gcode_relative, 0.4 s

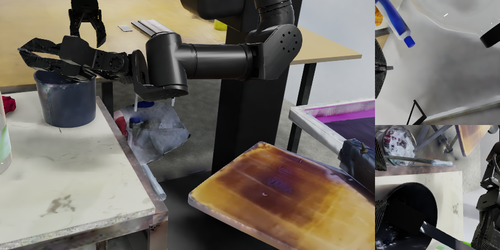R 303 -65 157, 11 83 -54, 99 -12 2, 39. L 488 120 216, 72 -69 -1, -38 -41 83, 5. Camera 540 1064 524, -40 -79 -47, -91 42 6

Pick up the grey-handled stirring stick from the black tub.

T1 G91 G1 X-29.8 Y-40.0 Z10.0 A4.6 B-0.2 C-9.1 S39.9
T2 G91 G1 X3.4 Y3.2 Z-40.8 A-16.7 B15.0 C-2.4 S0.0
